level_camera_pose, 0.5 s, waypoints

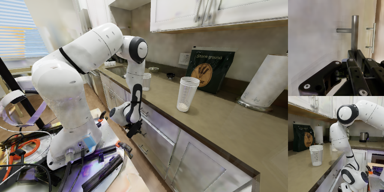R -35 689 537, 52 83 19, -64 53 -56, 11. Camera 855, 0 51 86, 100 0 0
R491672384552583519436553444011

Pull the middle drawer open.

R477674372544589512430542442000
